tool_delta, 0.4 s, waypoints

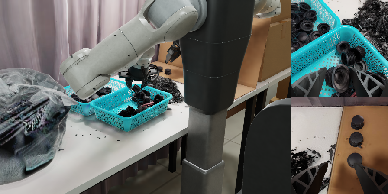R 128 542 1721, -50 85 17, 55 16 82, 48. L -32 528 1323, -7 85 53, 97 -5 22, 39. Camera 626, 0 39 92, 100 -1 0

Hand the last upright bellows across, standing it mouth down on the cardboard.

R516417459543503520501 L559505473474542510461
